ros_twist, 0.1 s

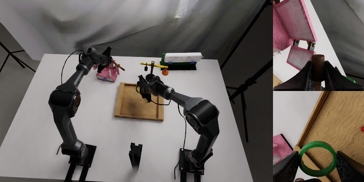R 376 -9 119, 48 34 -81, -72 -39 -58, 53. L 519 187 209, 65 -26 -71, 58 -44 69, 17. Camera -119 -6 930, 51 2 -86, 5 -100 0

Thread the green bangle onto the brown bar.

right_twist: {linear: {x: 0.033, y: 0.060, z: 0.072}, angular: {x: 0.42, y: -0.57, z: 0.17}}
right_gripper: {position: 0.012}
left_twist: {linear: {x: 0.000, y: 0.000, z: 0.000}, angular: {x: 0.00, y: 0.00, z: 0.00}}
left_gripper: {position: 0.000}
